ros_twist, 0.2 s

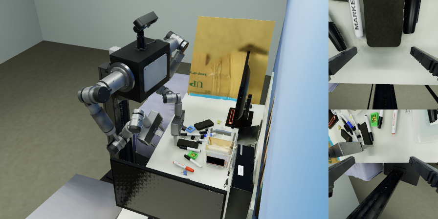R 278 -142 228, 0 53 -84, 0 -84 -53, 91. L 259 103 37, 0 0 -100, 25 -97 0, 92. Base. Camera 981 -1209 1285, -44 70 -56, 85 53 0

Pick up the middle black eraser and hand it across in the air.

right_twist: {linear: {x: 0.000, y: 0.000, z: 0.000}, angular: {x: 0.00, y: 0.00, z: 0.00}}
right_gripper: {position: 0.092}
left_twist: {linear: {x: 0.003, y: 0.004, z: -0.003}, angular: {x: 0.00, y: 0.00, z: 0.05}}
left_gripper: {position: 0.072}
cmd_vel: {linear: {x: 0.000, y: 0.000}, angular: {z: 0.00}}
